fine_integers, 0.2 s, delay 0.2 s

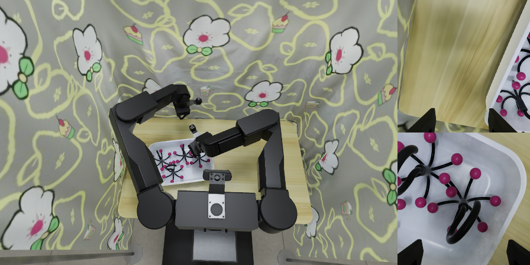R 332 69 172, 20 13 -97, 55 -84 0, 69. L 512 179 201, -8 14 -99, -94 -35 3, 44. Camera -122 45 1209, 46 3 -89, 4 -100 -1
33193,6859,17226,-29285,-8695,-3510,6933,51187,17935,20055,-25134,17573,2248,4358

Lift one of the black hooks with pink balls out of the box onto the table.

33608,6813,12193,-29499,-8276,-2924,6962,51187,17935,20055,-25134,17573,2248,4478
